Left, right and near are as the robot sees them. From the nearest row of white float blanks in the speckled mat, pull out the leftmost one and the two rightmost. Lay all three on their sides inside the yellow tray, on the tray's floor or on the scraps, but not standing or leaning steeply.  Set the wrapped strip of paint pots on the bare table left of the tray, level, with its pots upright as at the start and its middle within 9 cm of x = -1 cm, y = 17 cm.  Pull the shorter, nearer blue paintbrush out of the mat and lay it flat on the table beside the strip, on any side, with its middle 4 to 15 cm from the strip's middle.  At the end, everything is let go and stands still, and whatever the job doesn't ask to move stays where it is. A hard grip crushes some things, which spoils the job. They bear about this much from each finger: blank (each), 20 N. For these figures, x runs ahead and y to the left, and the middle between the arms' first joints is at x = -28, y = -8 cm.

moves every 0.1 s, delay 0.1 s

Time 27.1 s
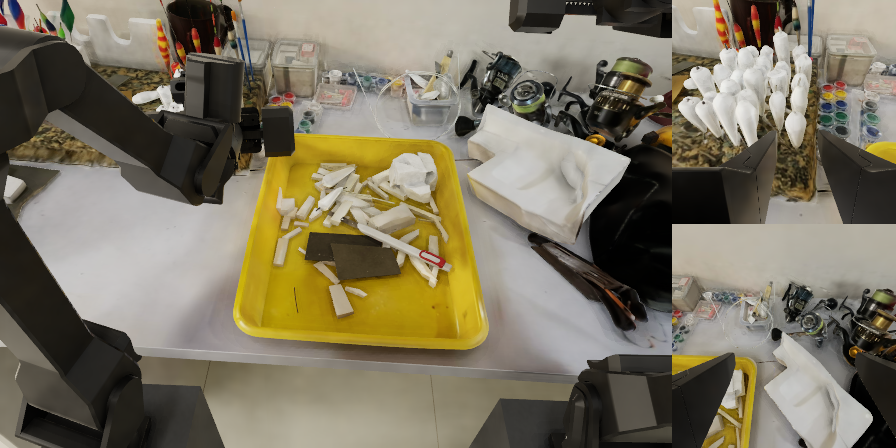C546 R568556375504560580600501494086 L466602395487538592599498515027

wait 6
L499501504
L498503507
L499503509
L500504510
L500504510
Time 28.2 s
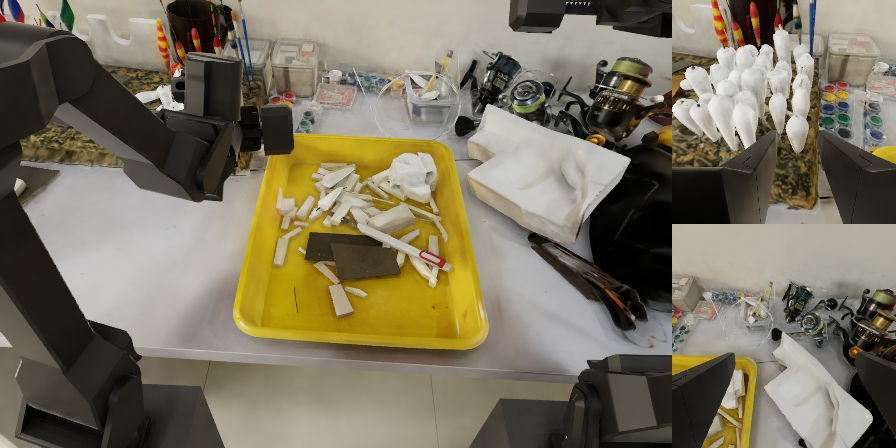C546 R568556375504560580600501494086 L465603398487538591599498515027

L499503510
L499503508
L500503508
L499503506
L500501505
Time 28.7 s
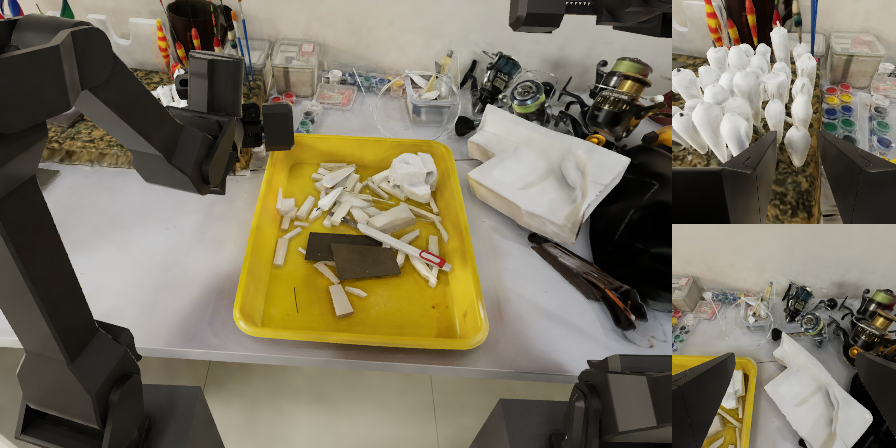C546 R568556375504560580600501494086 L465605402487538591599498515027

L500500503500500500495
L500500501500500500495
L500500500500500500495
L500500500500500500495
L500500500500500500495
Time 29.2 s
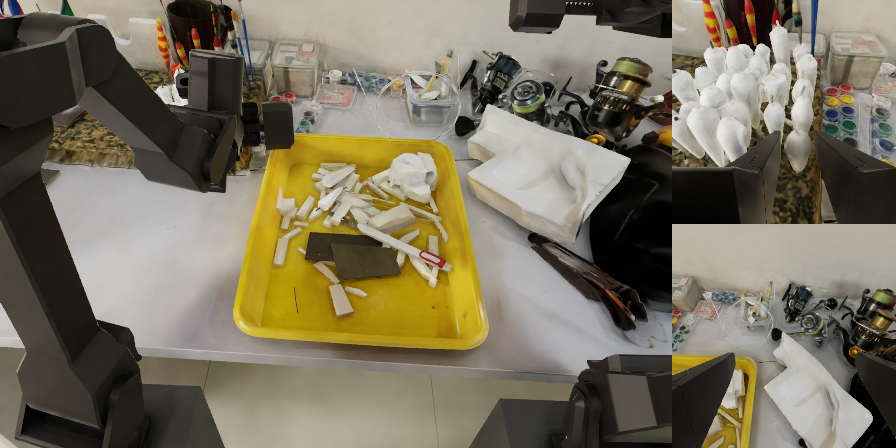C546 R568556375504560580600501494086 L465605403487539591599498515019

L501500500500500500495
L500498500500500501495
L500495500500500500495
L500491499500500500508
L500487498
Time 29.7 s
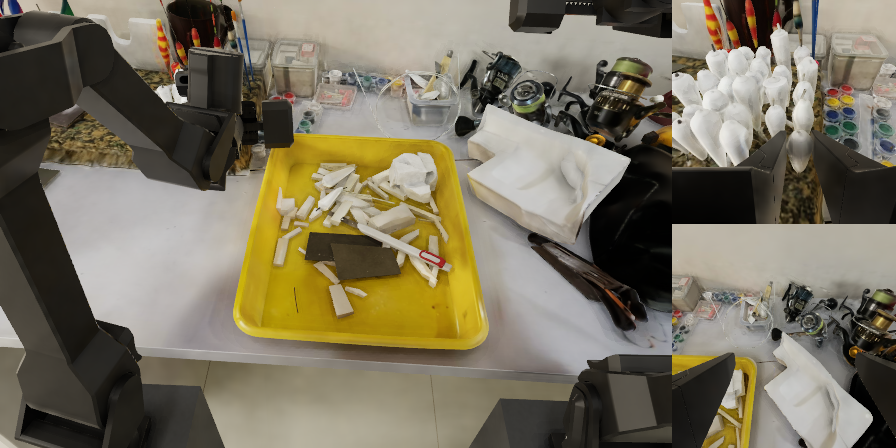C546 R568556375504560580600501494086 L465604402487539591599499515015

L500483494496500500500
L501480491493501500500
L507477486488504500500
L513478483485506499500
L509486489491504499500
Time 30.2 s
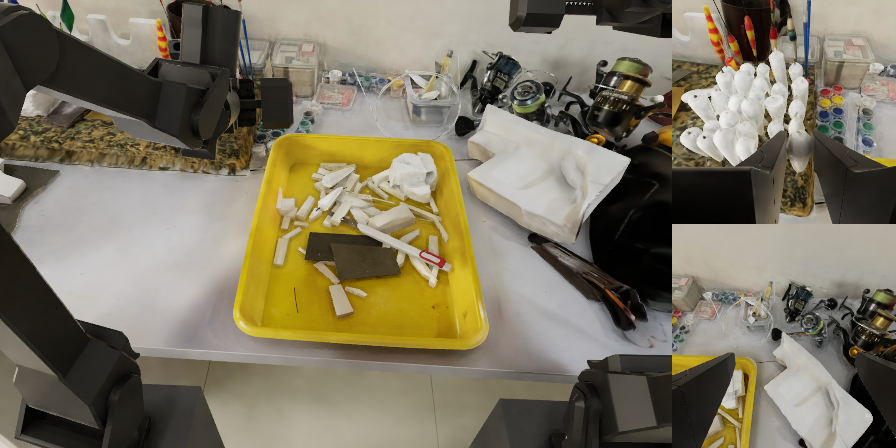C546 R568556375504560580600501494086 L466594398490550586599501511015

L503497496497501500500
hold
hold
hold
hold
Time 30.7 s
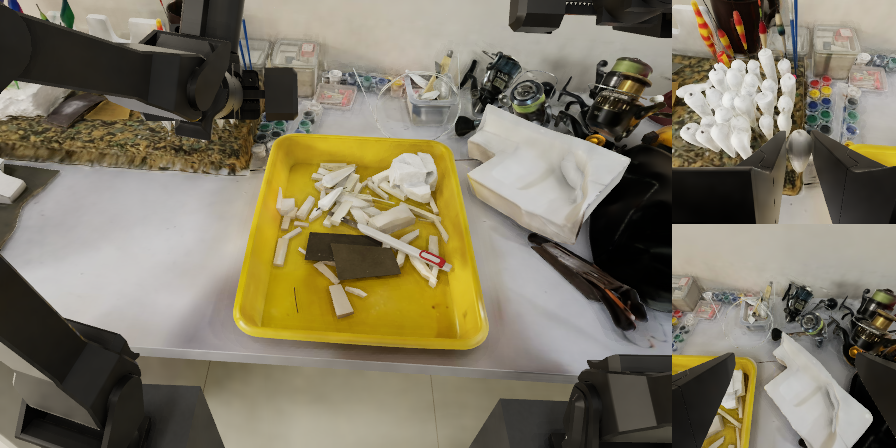C546 R568556375504560580600501494086 L468592396493554584600500509015

L505499497495502500500
L509499494489503500500
L514497494487504500500
L515500494487504500500
L515502495487504500500
L515503495486504500500
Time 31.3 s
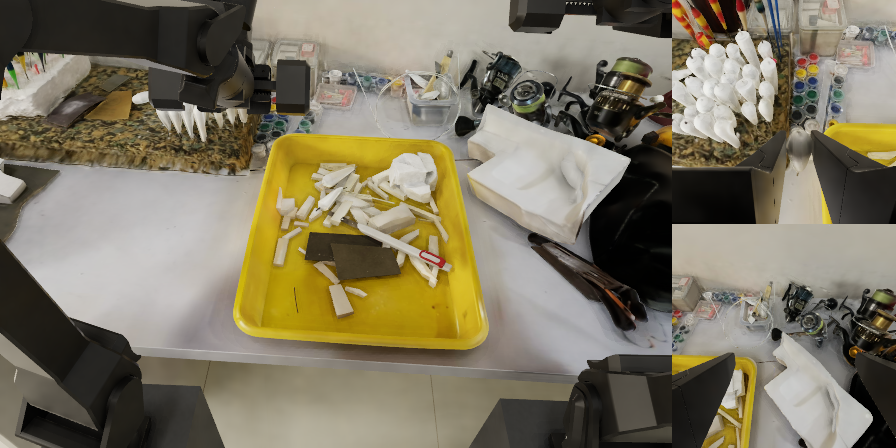C546 R568556375504560580600501494086 L473591394497569572600502503015

L515503496486504499500
L515506496486503499500
L514507497487503500500
L515506498487503500500
L513508498486502500500
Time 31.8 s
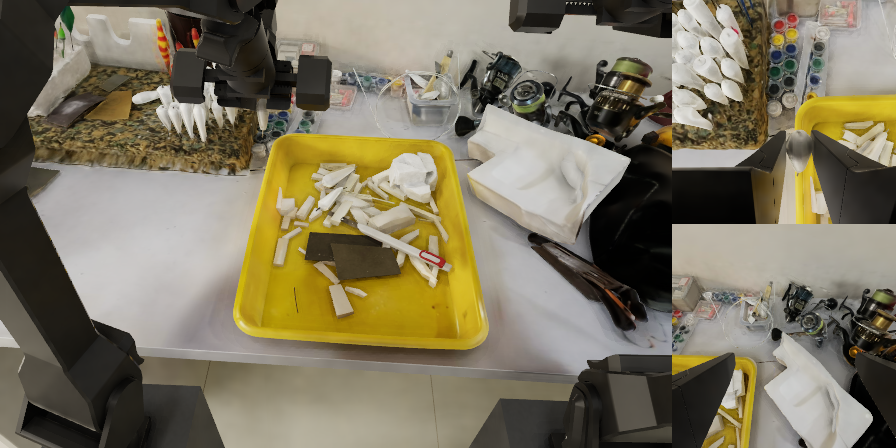C546 R568556375504560580600501494086 L480593393500584554600502497015

L513510497486502500500
L512510498486501500500
L512511499486500500500
L511512500486500500500
L510512499486500501500
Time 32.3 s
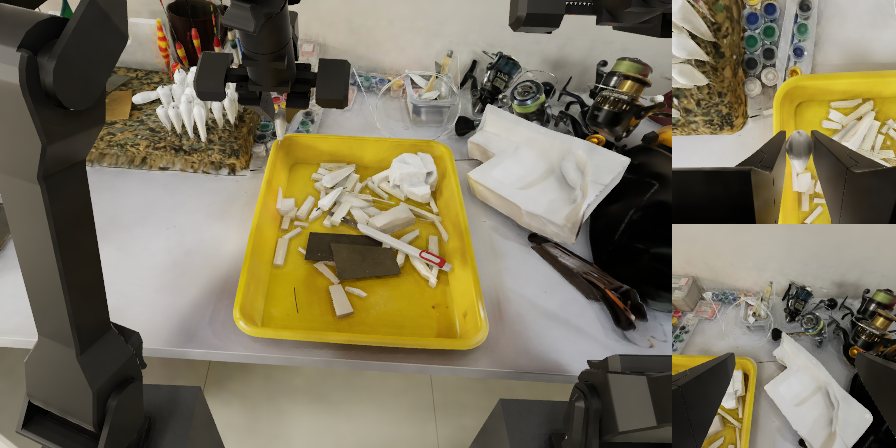C546 R568556375504560580600501494086 L486598393500595533600501495015

L509513499486500501500
L508513500486499501500
L507514500486498500500
L506513499486498500500
L506514499486498501500
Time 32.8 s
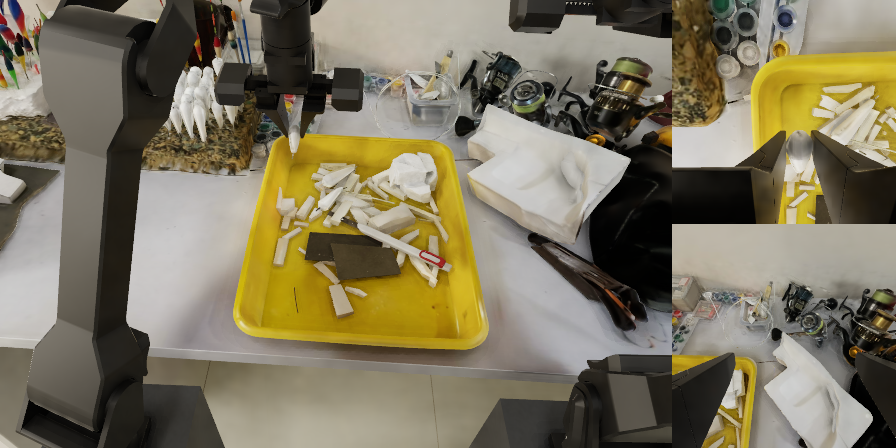C546 R568556375504560580600501494086 L490605393499600509600502496015

L506514499486498501500
L504514500489497500500
L504514500491497499500
L504515500493498500500
L503514500494499502500
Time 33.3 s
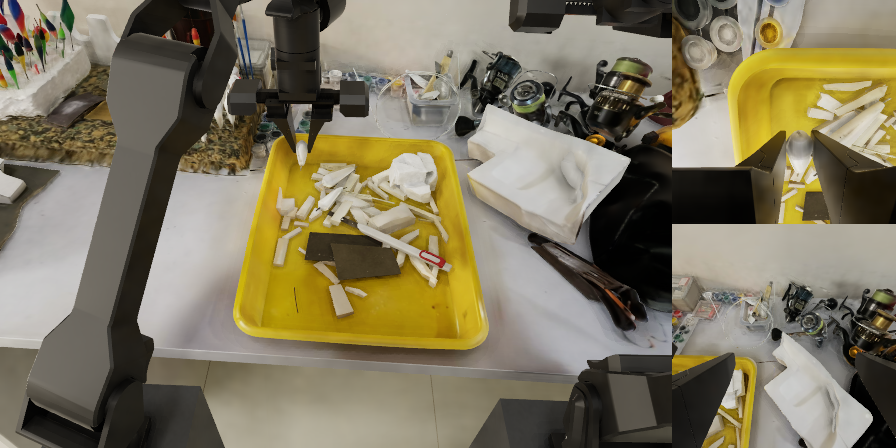C546 R568556375504560580600501494086 L492612394498599489600502500015

L502514500497500501500
L502514499
L501515500
L501515501
L501510500
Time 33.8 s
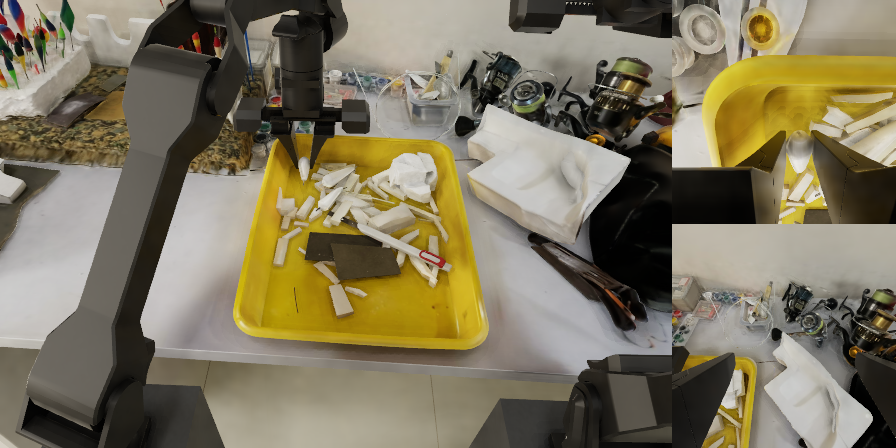C546 R568556375504560580600501494086 L493619394497599485600503501015

L501506500
L501503500500501500516
L501500500500501500516
L500499499500500500507
L500500500
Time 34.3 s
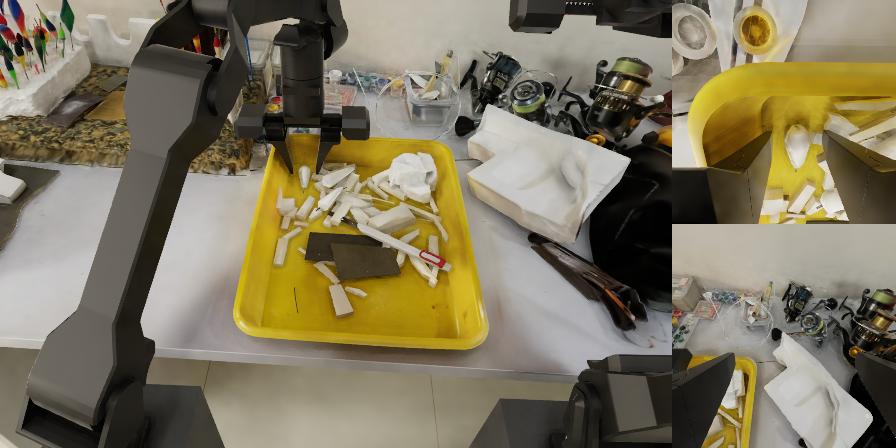C546 R568556375504560580600501494086 L493621394497599485600503500032

L500494500
L500488500
L499476499506504502500
L500467499513508503500
L501462506516510503500
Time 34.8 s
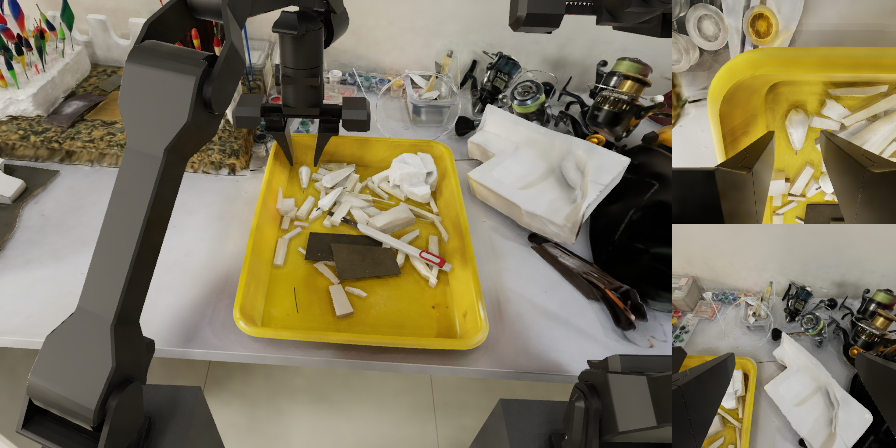C546 R568556375504560580600501494086 L493615393496599490600504498030

L501463512516509502500
L501477510510505501500
L500492502503501501500
hold
hold
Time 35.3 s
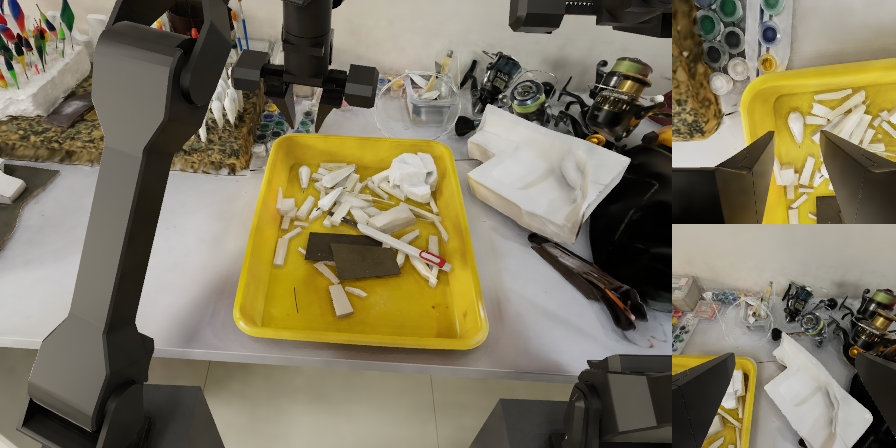C546 R568556375504560580600501494086 L494603396493599508599508488030

hold
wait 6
L500502506502501500500
L501505522508503501500
L501509540516504503500
L501509551521505505500
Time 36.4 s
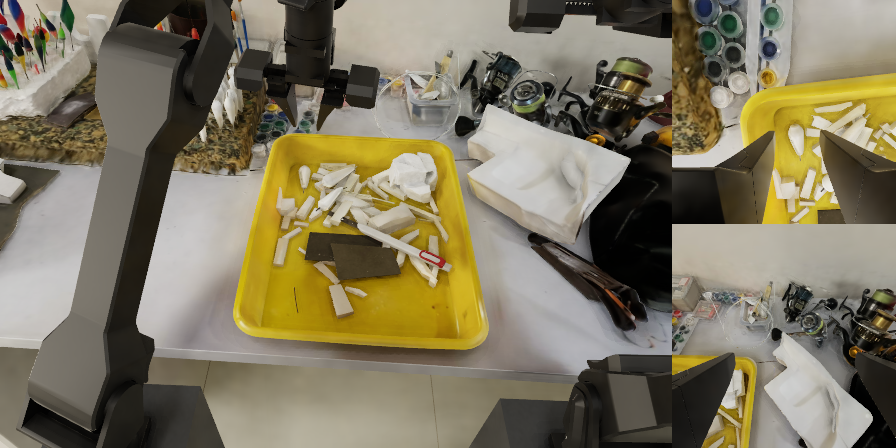C546 R568556375504560580600501494086 L494605401493599515599509487030

L501507552521504506500
L500505543517503506500
L500502528512501503500
L499500512505501501500
L500500502
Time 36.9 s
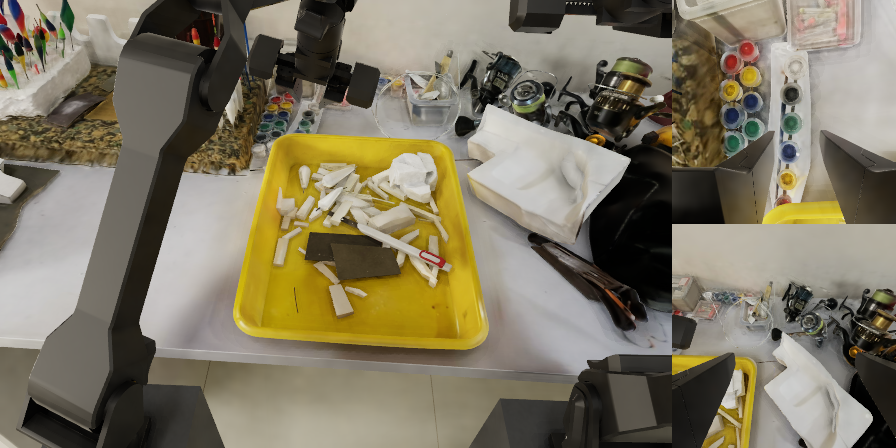C546 R568556375504560580600501494086 L495608420488590542597520485030

hold
hold
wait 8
L499504503
L499510505499500501500
L499511506498500502500
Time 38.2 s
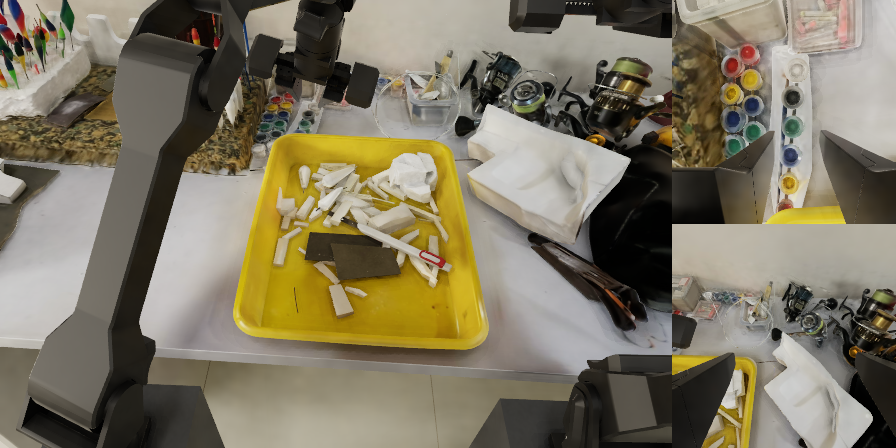C546 R568556375504560580600501494086 L494609421488590542597520485030

L499512506
L498512506498500501500
L498512506
L498511506499500501500
L499512505
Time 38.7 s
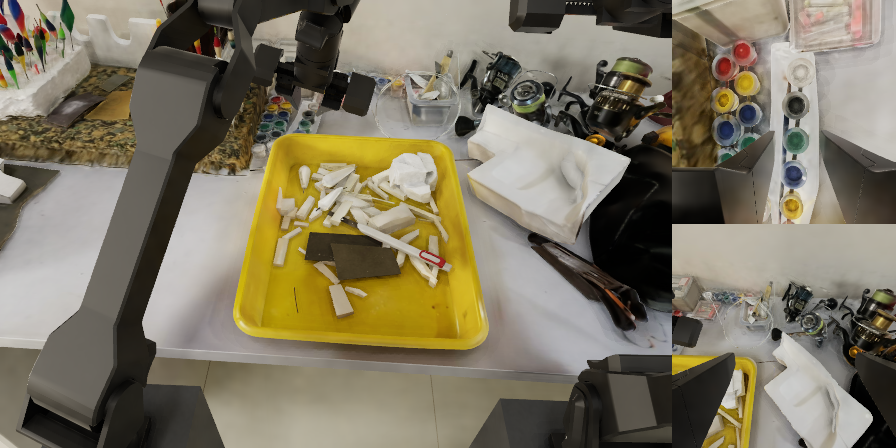C546 R568556375504560580600501494086 L494615424486591539596522484030

L498512506499500501500
L497512506
L498510505
L499508504
L500506502
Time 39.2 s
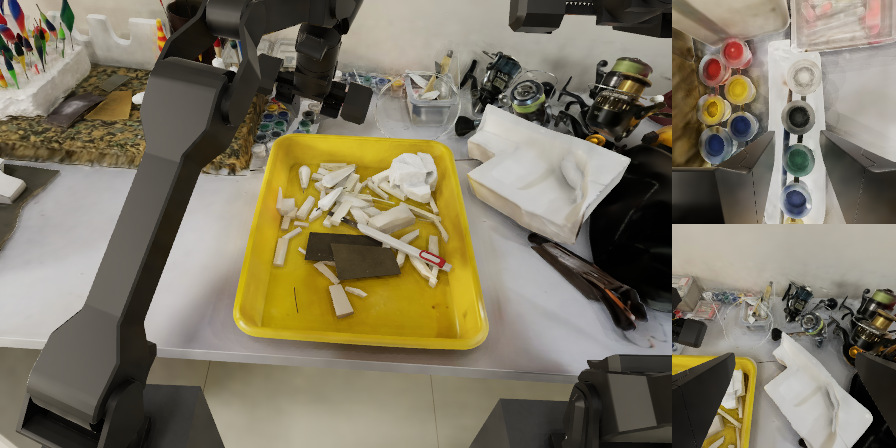C546 R568556375504560580600501494086 L493620427485591538596522484030

L499504502
L500502501500500500495
L500500500500500500495
L500500500500500500490
L500500500500500500490
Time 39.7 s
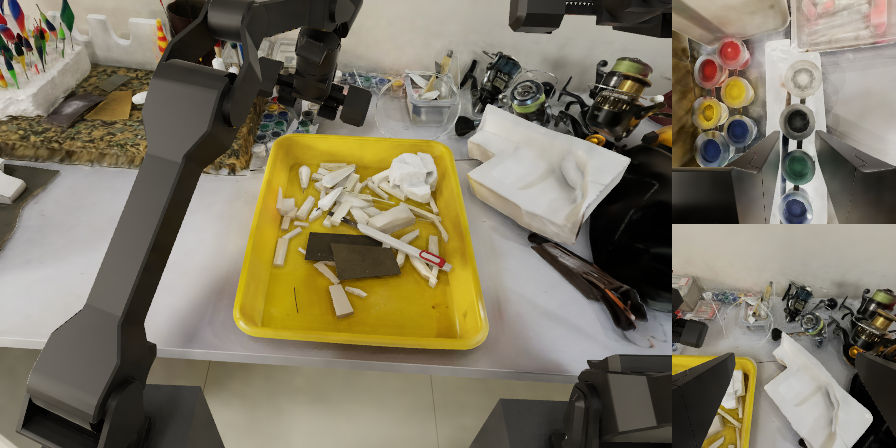C546 R568556375504560580600501494086 L493622427485591538596522484022

L500500501500500500490
L500500500500500500490
L500497500503500500491
L501495499506501501491
L500488502513501500495
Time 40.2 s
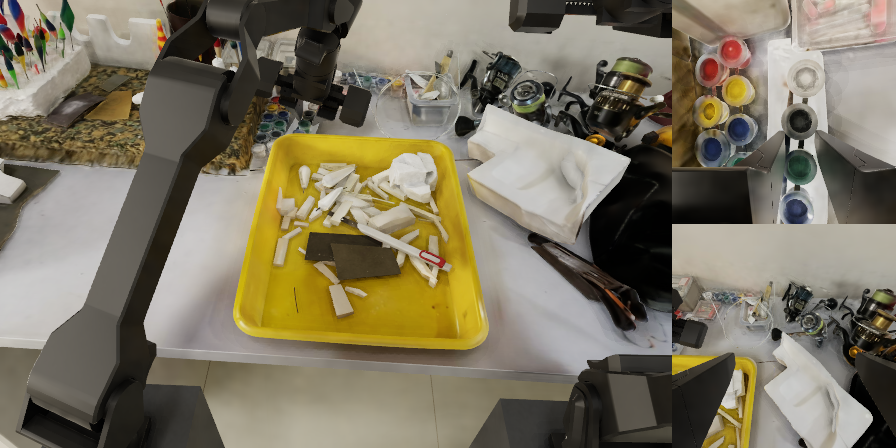C546 R568556375504560580600501494086 L493621427485590540596523484017

L501483504517500497495
L500479506520499495495
L500478506520499495505
L499477509520499494500
L499475510520500493500
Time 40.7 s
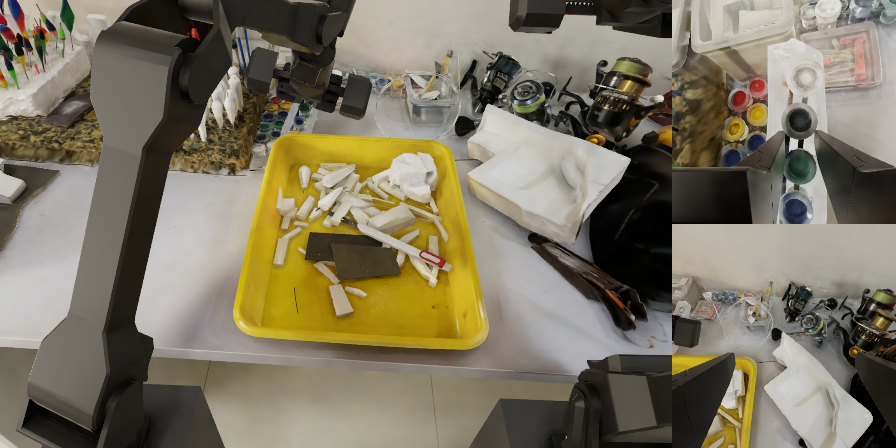C546 R568556375504560580600501494086 L493613429490575566597521491017

L500473510516501494500
L499471510512501495500
L500461503506501496500
L500454494501502497500
L499450482
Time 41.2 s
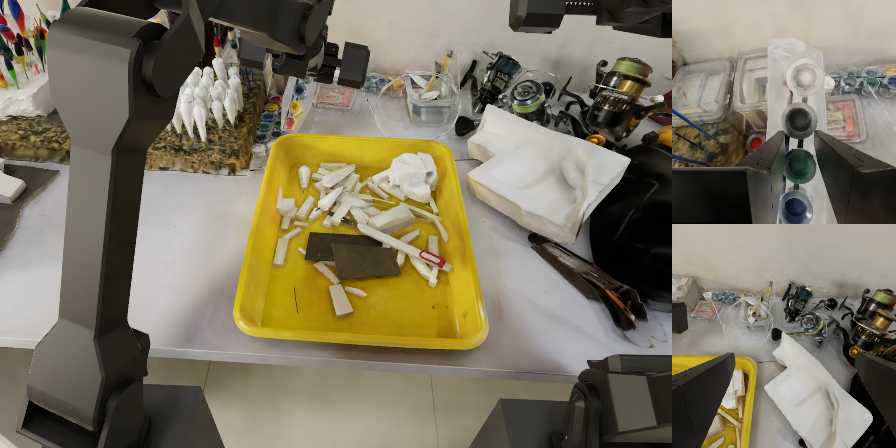C546 R568556375504560580600501494086 L493597432497560580599513493017

L498453473500502499500
L498460462
L498466455
L498469452
L498468453
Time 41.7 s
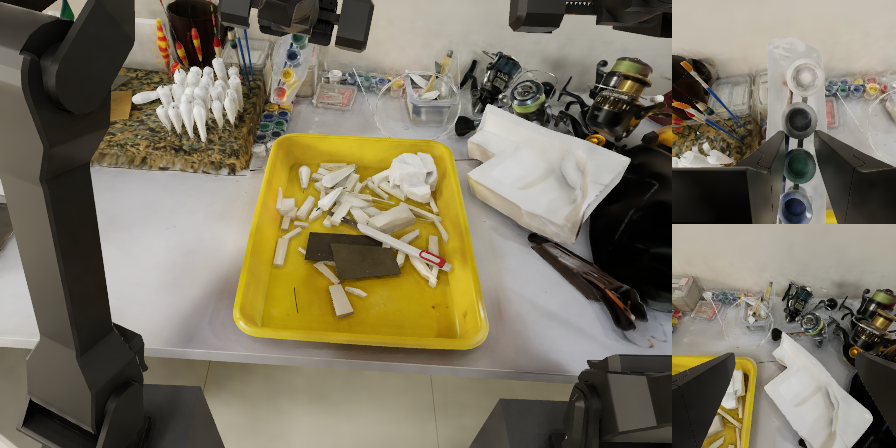C546 R568556375504560580600501494086 L492576415500561579599512491017

L499481472
L500494491
hold
hold
hold
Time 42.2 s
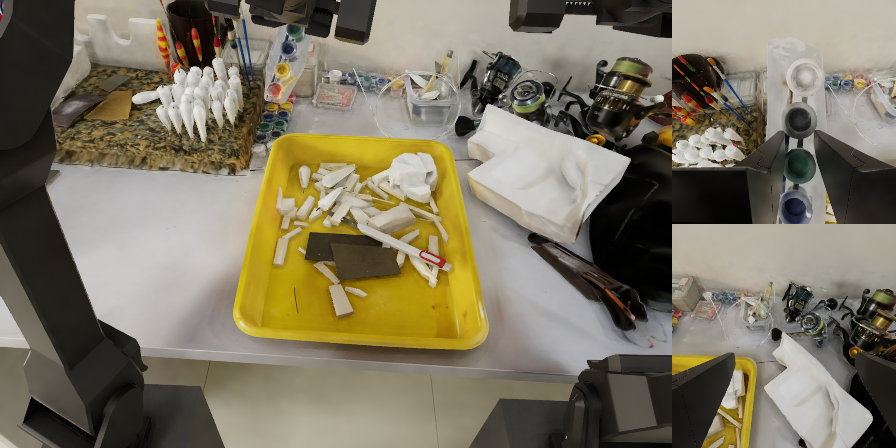C546 R568556375504560580600501494086 L491569406500561580599512491017

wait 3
L496504498499500501500
L485514493496500503500
L471528484492499506500
L459539475488499507500
L453549465485500507500
L450554456483500507500
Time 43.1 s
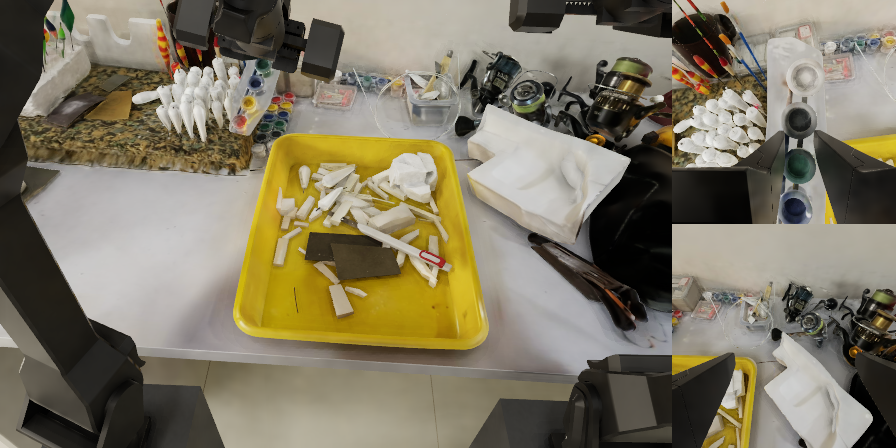C546 R568556375504560580600501494086 L479581398493570571598519491017

L451557448481500507500
L454555444481499505500
L463550444483500503500
L470542449485500502500
L479531459489500501500
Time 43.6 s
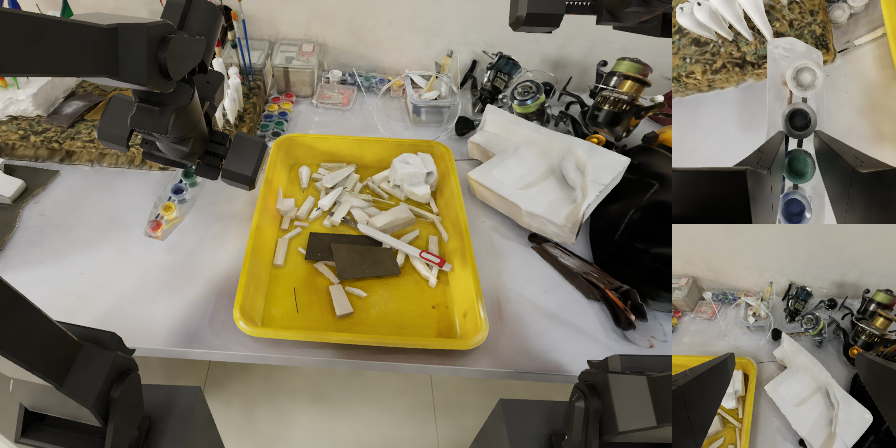C546 R568556375504560580600501494086 L457607372486587547596523484017

L488518475493500500500
L496507490
hold
hold
hold
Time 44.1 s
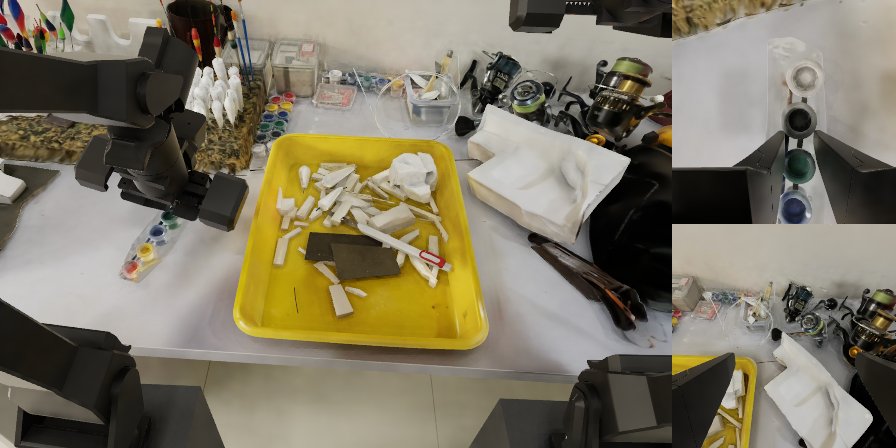C546 R568556375504560580600501494086 L452613364486591539596522482017

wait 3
L500506500
L500512500
L500515500
L500514500
L500511500
L500509500
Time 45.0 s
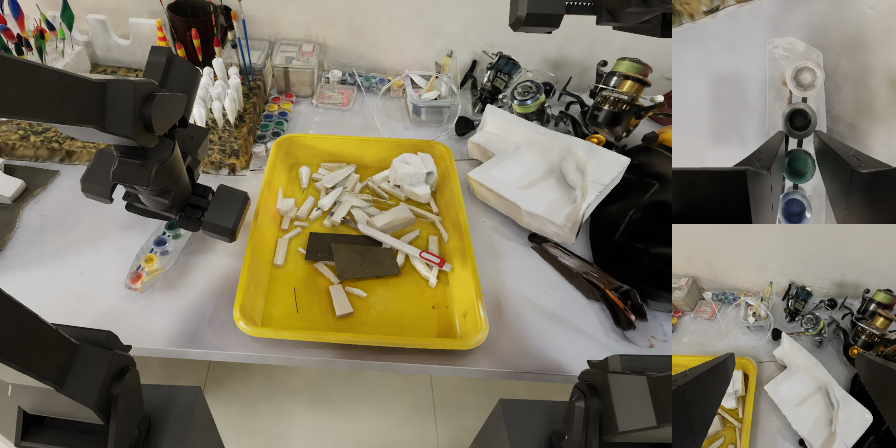C546 R568556375504560580600501494086 L452618364486591539596522482017

L500507500
L500505501
L500502501500500500514
L500500500500500500513
L500499500500500500508
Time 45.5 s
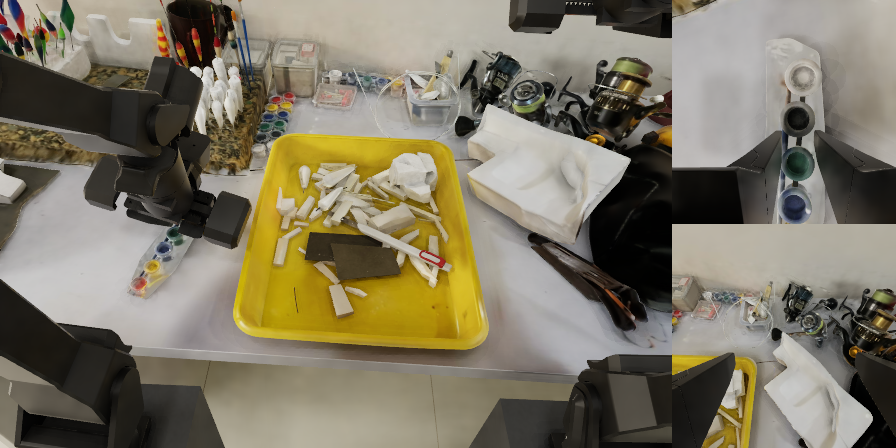C546 R568556375504560580600501494086 L452621364486591539596522482027

hold
L501494500
L500489500
L500473501507498498500
L500460504515496495500
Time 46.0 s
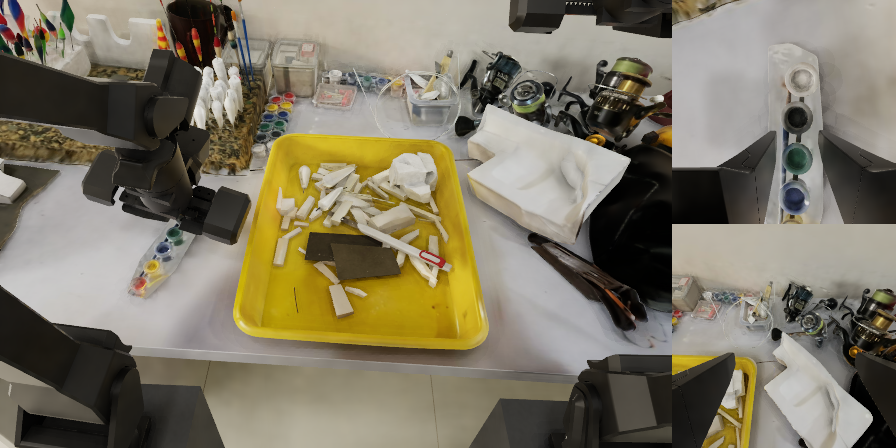C546 R568556375504560580600501494086 L453617364487590541596522483028

L502451513519496494500
L503448520518497494500
L505450532518497494500
L506455538518497493500
L508461544518498493500
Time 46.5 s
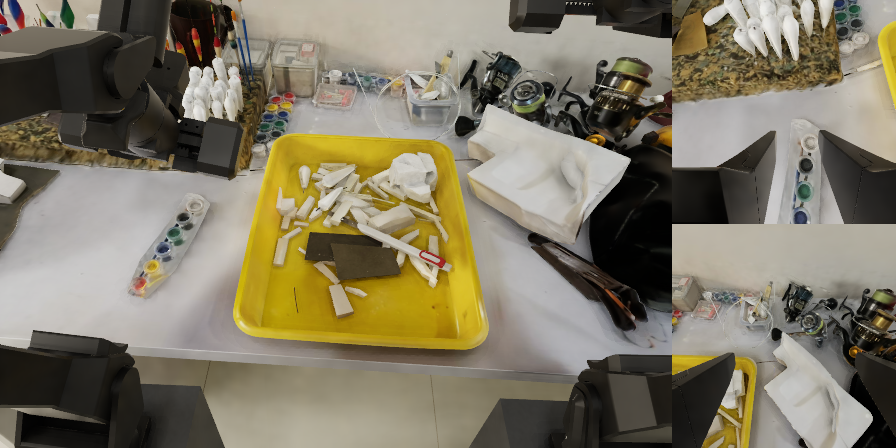C546 R568556375504560580600501494086 L454594374491575565599516495028

L508464548518499494500
L505480530510499497500
L502493509503500499500
hold
hold
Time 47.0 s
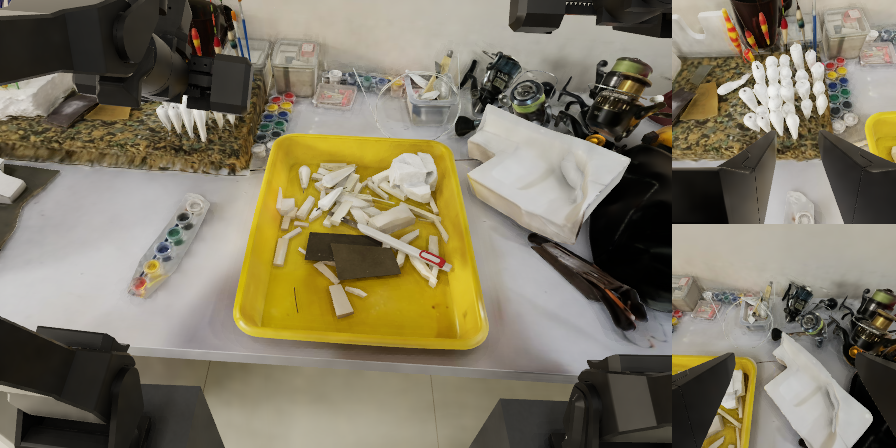C546 R568556375504560580600501494086 L456583388495562578600510499028

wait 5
L501499505501500499500
L504500516504500498500
L508498532507500497500
L511496544511500496500
L513497550513501495500
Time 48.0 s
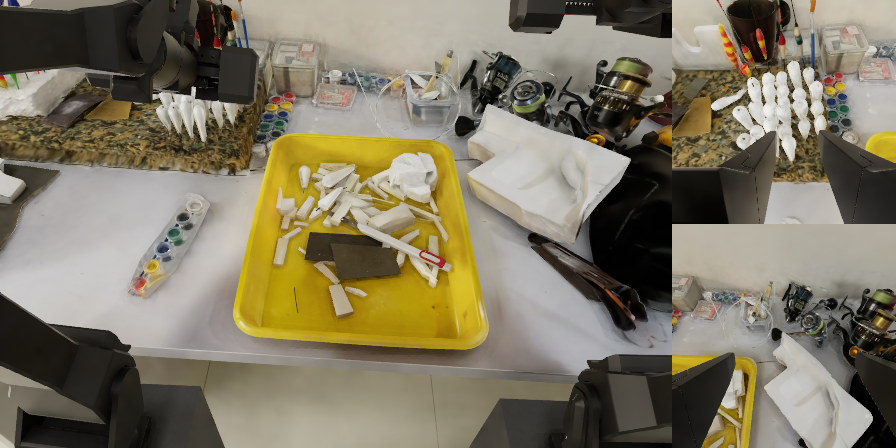C546 R568556375504560580600501494086 L458583396497557582600507499028

L513500551513501495500
L514501548513501495500
L512503540512501495500
L509504530509501496500
L506502519505501498500
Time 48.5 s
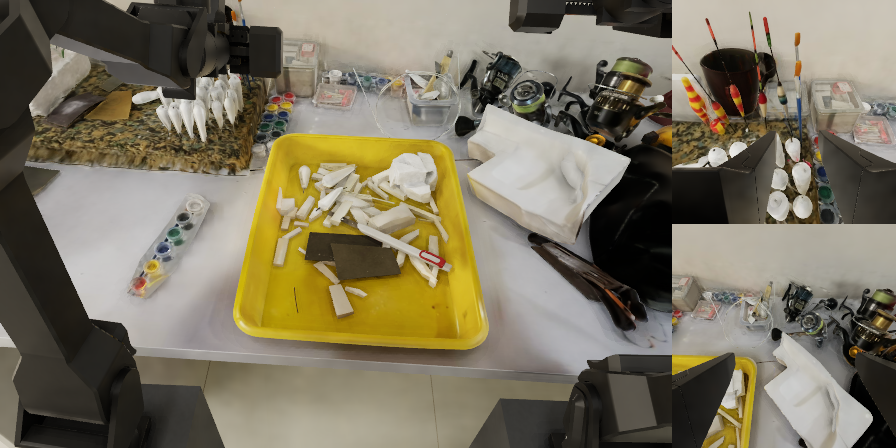C546 R568556375504560580600501494086 L465585418502539592600499498028

L503500508
L500500502
hold
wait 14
L501501506500500500495
L500504511500500500495
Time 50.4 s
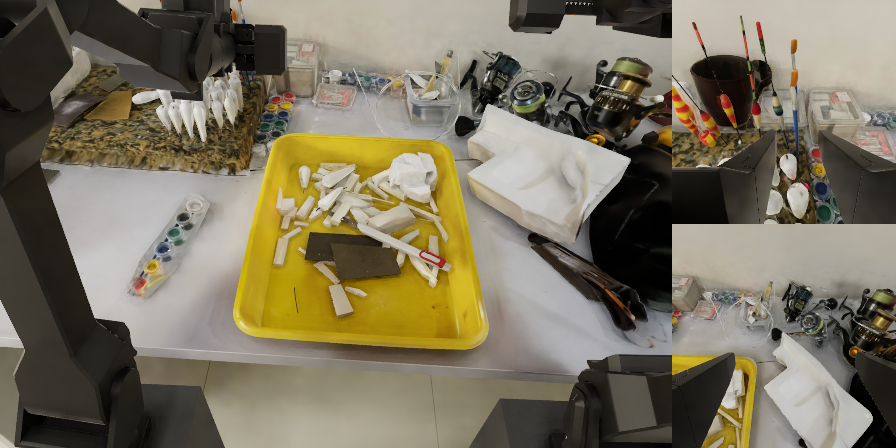C546 R568556375504560580600501494086 L466586422503536593600498497027

L501505513500500500492
L501504513
L501504513
L501504513
L500505514
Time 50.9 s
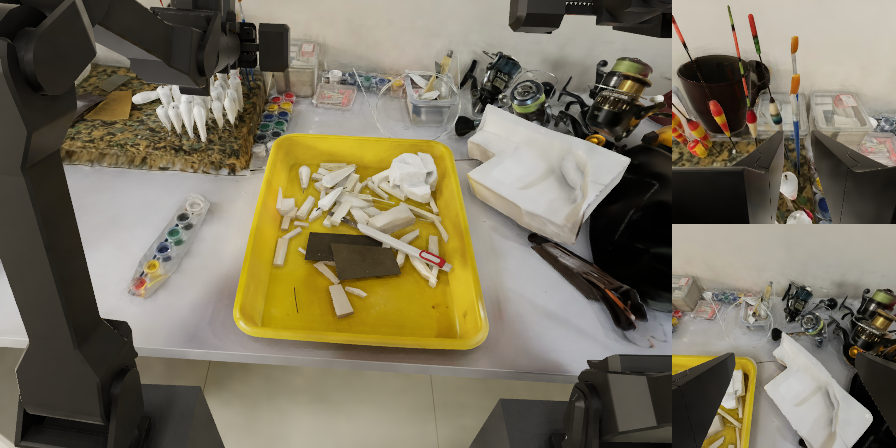C546 R568556375504560580600501494086 L466588428503536593600498497018

L501505514
L501504511
L501501508
L501500506
L500501505
